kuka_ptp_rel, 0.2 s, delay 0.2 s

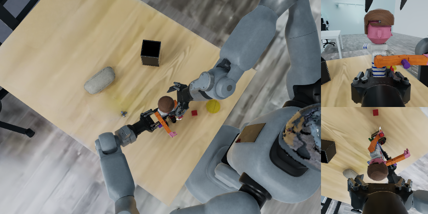R joints -125 -61 104 127 -20 22 -56, 382 30 311, 41 29 -86, -59 81 -1, 84. L joints 5 -41 62 -74 -60 -21 73, 390 35 155, -35 -90 -27, -93 36 1, 38. Camera 251 250 1356, 14 -18 -97, -82 -57 -1

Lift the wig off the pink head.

R: PTP_REL {A1 -0.52, A2 -0.23, A3 -0.34, A4 -0.31, A5 -0.71, A6 -0.13, A7 0.23}
R: GRIP(84.6)
L: GRIP(0.0)
